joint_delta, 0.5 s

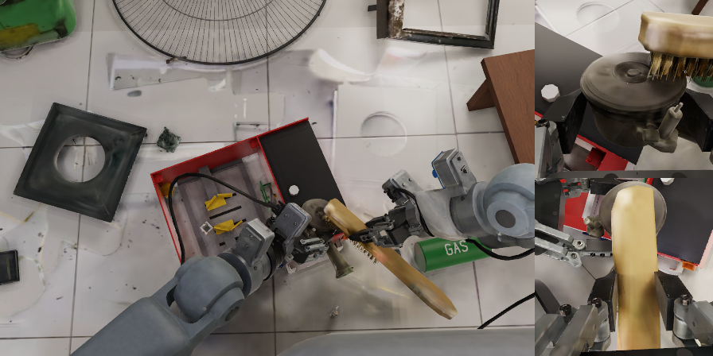R joints 21 31 -104 110 95 -16 -7, 301 -97 227, 3 60 -80, 61 -64 -47, 29. L joints 70 -56 14 -108 -29 26 -2, 336 -34 179, 49 -60 -63, -67 -72 17, 68. Camera 105 62 1183, 30 -1 -96, -2 -100 0

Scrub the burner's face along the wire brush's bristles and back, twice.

R486570531457547502513471 L501501500500500497500459
